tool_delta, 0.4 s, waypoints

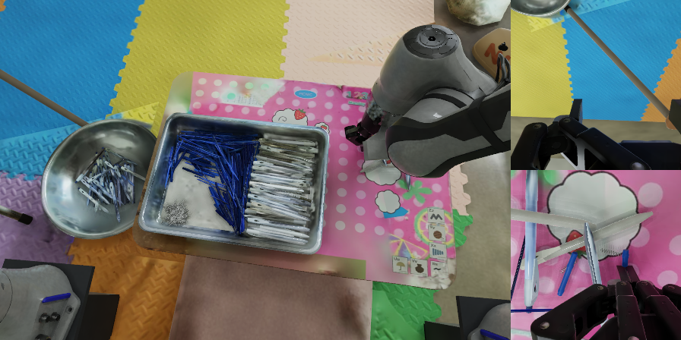R 229 703 329, 1 100 1, -100 1 -5, 4. L -801 313 360, 7 87 48, -100 3 8, 89. Camera 984, -4 93 36, 100 5 0

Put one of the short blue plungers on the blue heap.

R500501468500500500496 L501476523
